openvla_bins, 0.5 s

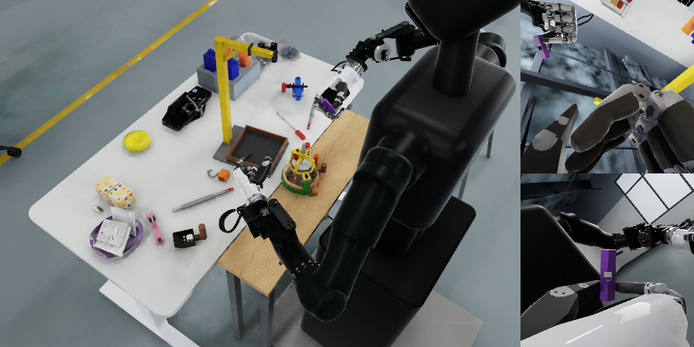R 195 -180 1207, -21 58 -79, -78 39 49, 14, tips -15 127 190, -16 169 200, -26 128 150, -48 134 143, -69 139 137. L -4 -50 1204, 27 -92 28, -75 -2 66, 59, tips 57 116 194, 59 196 201, 60 135 146, 80 139 136, 101 145 128. Camera 1143, 0 -62 -78

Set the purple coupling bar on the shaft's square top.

124 137 133 185 85 133 0 128 128 128 128 128 128 128 128 128 128 128 128 128 128 128 128 128 128 128 128 128 171 128 128 128 128 128 128 128 128 128 128 128 128 128 128 128
